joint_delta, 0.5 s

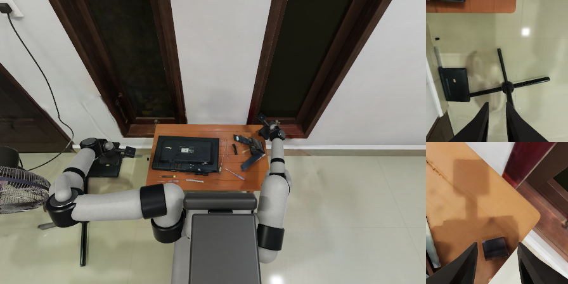R joints -22 12 6 -66 -34 24 -56, 633 -276 40, 51 29 -81, 66 -73 15, 40. L joints -66 94 -73 -100 0 -5 -65, 322 463 223, 1 0 -100, -100 0 -1, 17. Camera -192 20 1191, 54 0 -84, 1 -100 1

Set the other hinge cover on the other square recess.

R495497501519497487509501 L500500500500500500500501
